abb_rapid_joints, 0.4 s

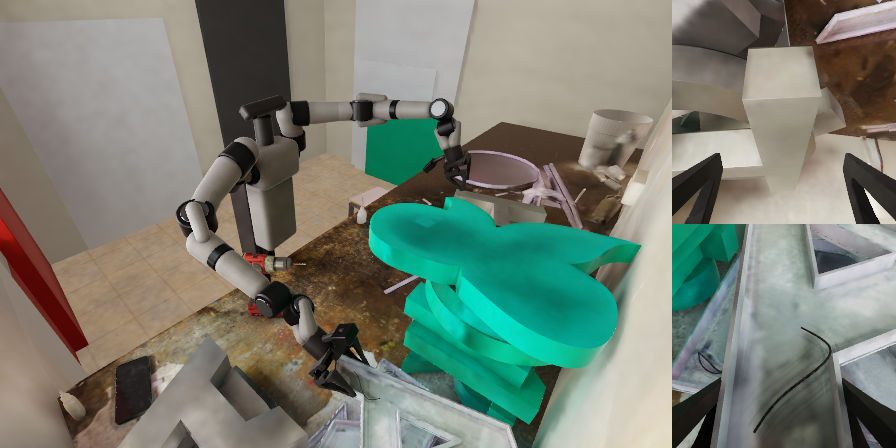R joints -47 63 -47 -78 73 12 -5, 613 -406 145, 86 9 -50, 12 -99 2, 68. L joints -86 37 -53 -49 -75 -68 -27, 589 311 296, 47 9 -88, -14 99 3, 78. Camera 793 -752 804, -47 68 -56, 83 56 0
T_ROB_R: MoveAbsJ [-47.2,63.3,-47.2,-77.9,73.1,11.9,-4.9], vmax, fine, tool0;
T_ROB_R: g_MoveTo 68.5;
T_ROB_L: MoveAbsJ [-86.3,36.7,-53.1,-48.9,-75.4,-68.3,-26.5], vmax, fine, tool0;
T_ROB_L: g_MoveTo 77.6;

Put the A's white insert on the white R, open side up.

T_ROB_R: MoveAbsJ [-47.6,63.2,-47.7,-77.9,73.1,11.8,-4.9], vmax, fine, tool0;
T_ROB_R: g_MoveTo 27.4;
T_ROB_L: g_MoveTo 78.5;
